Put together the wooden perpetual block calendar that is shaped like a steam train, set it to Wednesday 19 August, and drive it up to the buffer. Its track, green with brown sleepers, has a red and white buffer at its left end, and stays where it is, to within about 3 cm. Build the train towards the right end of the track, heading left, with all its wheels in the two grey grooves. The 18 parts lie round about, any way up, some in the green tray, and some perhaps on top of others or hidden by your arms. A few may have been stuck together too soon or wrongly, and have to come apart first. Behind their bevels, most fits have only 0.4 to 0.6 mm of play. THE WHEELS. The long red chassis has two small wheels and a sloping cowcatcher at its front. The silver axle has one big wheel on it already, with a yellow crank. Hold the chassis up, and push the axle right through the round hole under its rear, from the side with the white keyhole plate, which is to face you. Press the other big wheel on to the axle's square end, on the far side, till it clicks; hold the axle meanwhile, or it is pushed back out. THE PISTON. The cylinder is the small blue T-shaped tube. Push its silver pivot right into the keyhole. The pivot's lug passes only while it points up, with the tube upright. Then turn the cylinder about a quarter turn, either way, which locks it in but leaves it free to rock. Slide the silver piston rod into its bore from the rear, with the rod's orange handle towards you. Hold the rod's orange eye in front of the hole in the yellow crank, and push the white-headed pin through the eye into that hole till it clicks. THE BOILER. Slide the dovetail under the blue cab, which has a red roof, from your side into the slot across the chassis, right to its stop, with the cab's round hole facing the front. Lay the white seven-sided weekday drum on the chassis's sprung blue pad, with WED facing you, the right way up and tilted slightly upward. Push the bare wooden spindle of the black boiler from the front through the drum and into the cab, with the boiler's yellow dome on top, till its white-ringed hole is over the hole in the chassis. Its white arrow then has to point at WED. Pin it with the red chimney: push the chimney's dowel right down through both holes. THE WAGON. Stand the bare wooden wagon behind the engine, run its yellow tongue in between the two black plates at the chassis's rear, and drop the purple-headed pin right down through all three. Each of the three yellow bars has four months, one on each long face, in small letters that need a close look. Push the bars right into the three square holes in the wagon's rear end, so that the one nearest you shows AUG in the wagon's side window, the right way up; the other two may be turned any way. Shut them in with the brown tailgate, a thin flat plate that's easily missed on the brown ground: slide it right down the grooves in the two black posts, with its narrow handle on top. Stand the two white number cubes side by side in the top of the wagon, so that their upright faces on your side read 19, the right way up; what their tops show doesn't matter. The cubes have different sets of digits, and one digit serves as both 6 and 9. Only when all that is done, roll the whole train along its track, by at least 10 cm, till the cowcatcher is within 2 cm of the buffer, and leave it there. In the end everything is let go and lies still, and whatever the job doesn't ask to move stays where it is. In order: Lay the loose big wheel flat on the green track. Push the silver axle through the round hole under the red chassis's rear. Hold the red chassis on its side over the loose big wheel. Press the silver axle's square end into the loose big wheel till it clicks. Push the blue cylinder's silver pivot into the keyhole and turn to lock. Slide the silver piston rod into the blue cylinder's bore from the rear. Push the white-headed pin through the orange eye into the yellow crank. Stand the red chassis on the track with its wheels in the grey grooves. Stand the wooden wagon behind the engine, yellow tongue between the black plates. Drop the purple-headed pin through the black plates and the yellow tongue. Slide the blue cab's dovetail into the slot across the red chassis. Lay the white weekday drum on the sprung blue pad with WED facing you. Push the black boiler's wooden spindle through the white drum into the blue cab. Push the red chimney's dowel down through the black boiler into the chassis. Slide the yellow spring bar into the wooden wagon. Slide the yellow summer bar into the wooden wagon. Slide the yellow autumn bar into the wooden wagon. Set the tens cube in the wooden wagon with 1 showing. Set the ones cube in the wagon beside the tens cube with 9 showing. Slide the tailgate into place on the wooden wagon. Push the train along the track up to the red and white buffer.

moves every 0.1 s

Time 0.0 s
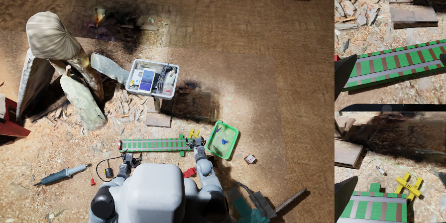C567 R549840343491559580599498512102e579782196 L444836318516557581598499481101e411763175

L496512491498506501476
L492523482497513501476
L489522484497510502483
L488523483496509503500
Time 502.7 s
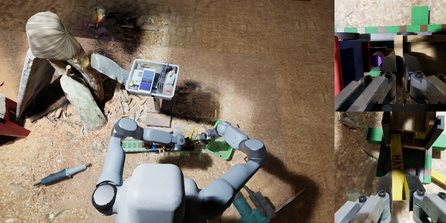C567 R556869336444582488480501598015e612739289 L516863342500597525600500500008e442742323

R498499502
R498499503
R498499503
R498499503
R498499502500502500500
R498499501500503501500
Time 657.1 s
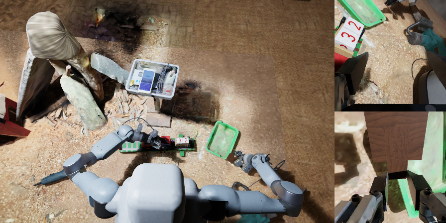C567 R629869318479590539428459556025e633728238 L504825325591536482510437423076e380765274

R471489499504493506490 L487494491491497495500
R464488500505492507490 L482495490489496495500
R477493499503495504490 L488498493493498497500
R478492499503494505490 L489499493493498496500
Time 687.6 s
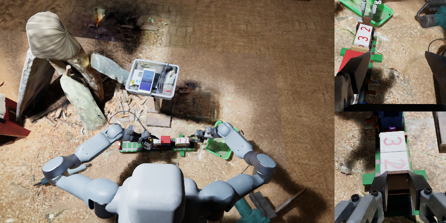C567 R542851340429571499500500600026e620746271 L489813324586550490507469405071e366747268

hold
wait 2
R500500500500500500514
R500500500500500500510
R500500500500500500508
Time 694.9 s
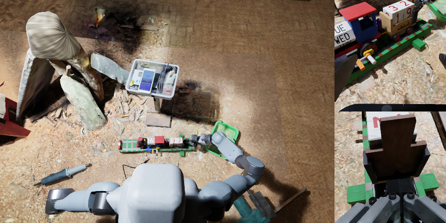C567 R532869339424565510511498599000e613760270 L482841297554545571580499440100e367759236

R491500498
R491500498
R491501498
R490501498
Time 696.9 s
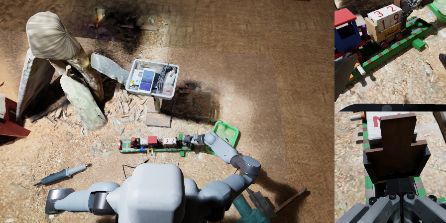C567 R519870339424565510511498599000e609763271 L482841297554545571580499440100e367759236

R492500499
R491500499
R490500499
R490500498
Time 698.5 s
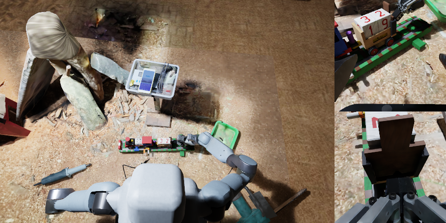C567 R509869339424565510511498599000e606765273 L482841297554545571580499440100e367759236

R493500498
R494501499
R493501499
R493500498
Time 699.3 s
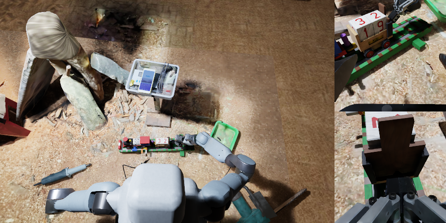C567 R505869339424564510511498599000e605766274 L482841297554545571580499440100e367759236

R495500499
R495500499
R495501499
R496501499
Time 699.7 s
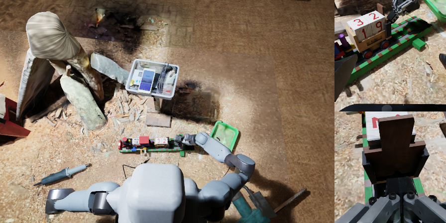C567 R504869339424564510511498599000e605767274 L482841297554545571580499440100e367759236

R496501499
R496501499
R496500499
R498500498
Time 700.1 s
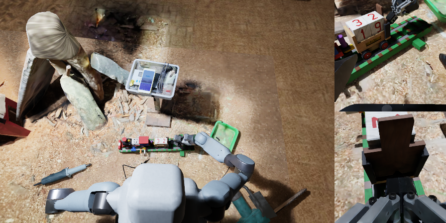C567 R503869339424564510511498599000e604767274 L482841297554545571580499440100e367759236

R498500498
R498501499
R499501499
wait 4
R514496499
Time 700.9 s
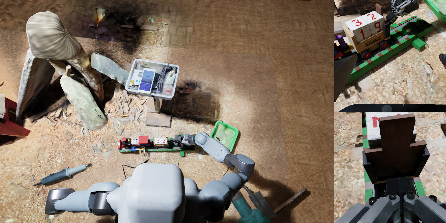C567 R504869339424564509511498599000e605766274 L482841297554545571580499440100e367759236

R528491500
R525493503
R517480504
R513466502
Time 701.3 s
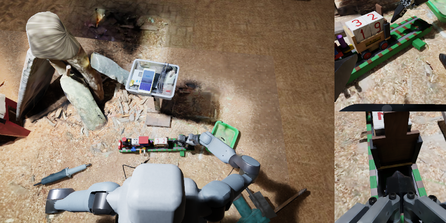C567 R512864338424565509511499599000e610762272 L482841297554545571580499440100e367759236

R520460505
R518459504
R509475502
R502490502
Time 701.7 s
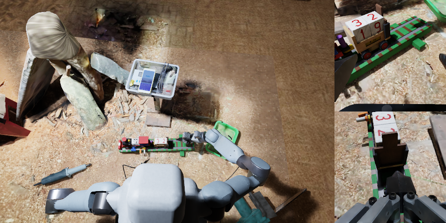C567 R518852339424565510511498599000e617755269 L482841297554545571580499440100e367759236

R498498500
hold
Re500503496
R504492500501500501540
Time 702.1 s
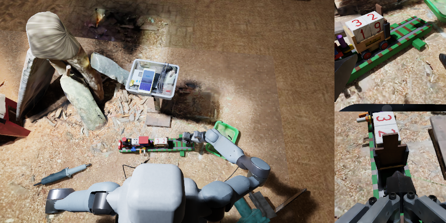C567 R518852339424564510511498599004e617755268 L482841297554545571580499440100e367759236

R508485499501501501540
R513482500500501500540
R512481500500500500540
R511480501501500500540
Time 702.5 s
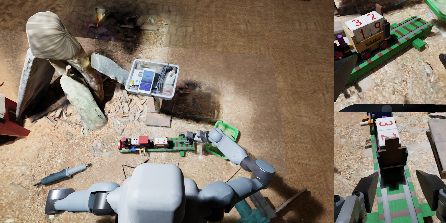C567 R522845338424564510511498599060e620751265 L482841297554545571580499440100e367759236

R511480501501500500538
R506488501500500500523
R502495502500500500510
hold
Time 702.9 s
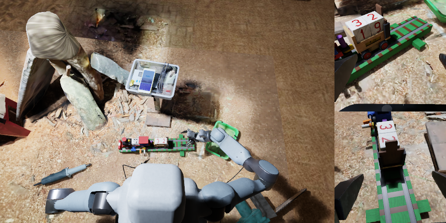C567 R525842338424564510511498599090e622749263 L482841297554545571580499440100e367759236

hold
hold
hold
hold
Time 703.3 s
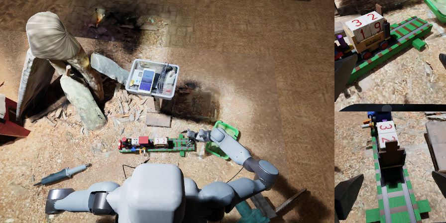C567 R525842338424564510511498599090e622749264 L482841297554545571580499440100e367759236

hold
hold
hold
hold
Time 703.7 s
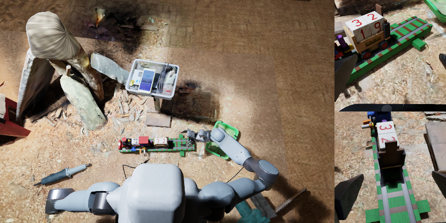C567 R525842338424564510511498599090e622749264 L482841297554545571580499440100e367759236

hold
hold
hold
hold
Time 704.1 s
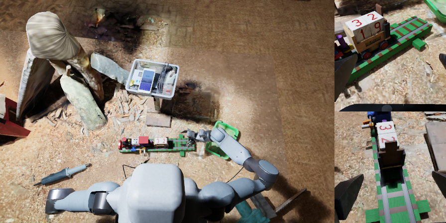C567 R525842338424564510511498599090e622749264 L482841297554545571580499440100e367759236

done
